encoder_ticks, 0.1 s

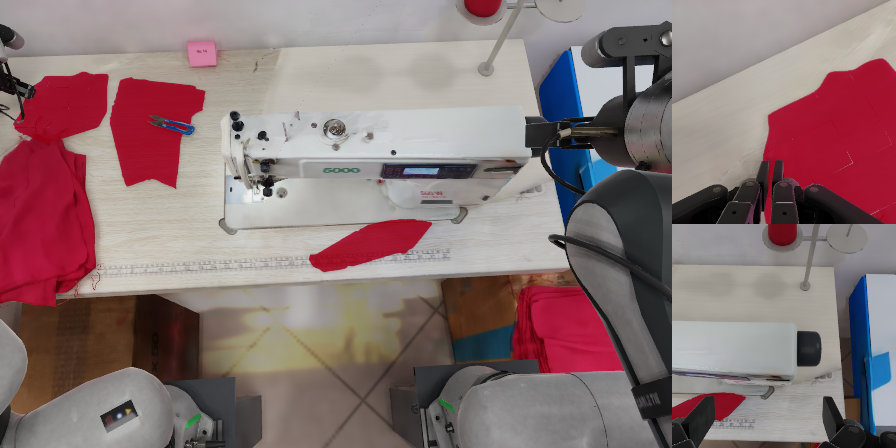R joints -1 -65 -9 -164 -7 127 -6, 344 -332 376, 46 0 -89, 1 -100 1, 89. L joints 26 44 -1 -96 -25 154 72, 673 586 36, 32 -6 -94, -42 -90 -9, 8. Camera 65 -8 908, 31 -4 -95, -6 -100 2
2035,1311,1942,180,1971,3492,1985,89,2347,2550,2039,950,1766,3801,2868,8

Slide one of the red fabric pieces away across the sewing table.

2035,1311,1942,180,1971,3492,1985,89,2354,2589,2031,1013,1766,3782,2871,0
